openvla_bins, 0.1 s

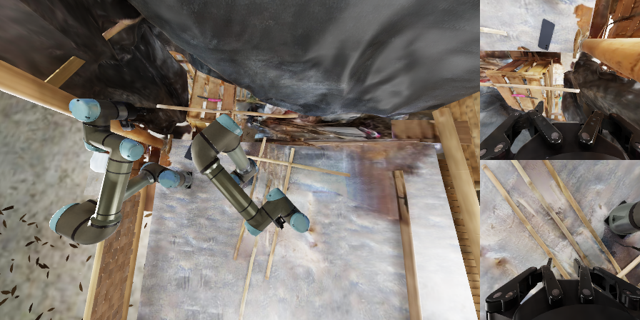R 253 302 844, 3 16 99, -63 -76 15, 50. L -519 -276 750, 5 -34 94, -100 -4 4, 88. Camera 1103, -3 -15 -99

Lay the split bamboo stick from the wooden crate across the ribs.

135 107 130 129 129 134 146 128 128 128 128 128 128 255
